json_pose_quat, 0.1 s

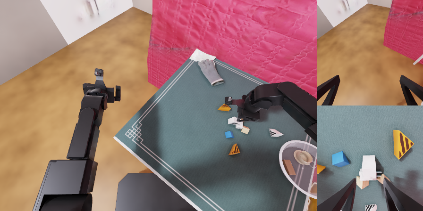R 500 -354 79, 1 1 -100, 95 -30 0, 46. L 612 261 149, 84 8 -54, 1 -99 -14, 99. Base. Camera 218 26 667, 50 -1 -87, -1 -100 1
{"right": {"position": [0.500, -0.354, 0.079], "rotation": [0.003, -0.807, -0.590, -0.008], "gripper": 0.046}, "left": {"position": [0.612, 0.261, 0.149], "rotation": [0.062, -0.878, 0.031, -0.474], "gripper": 0.099}, "base": [0.000, 0.000, 0.000]}

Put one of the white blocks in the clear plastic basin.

{"right": {"position": [0.501, -0.353, 0.076], "rotation": [0.004, -0.807, -0.590, -0.006], "gripper": 0.047}, "left": {"rotation": [0.063, -0.877, 0.031, -0.475]}, "base": [0.000, 0.000, -0.001]}
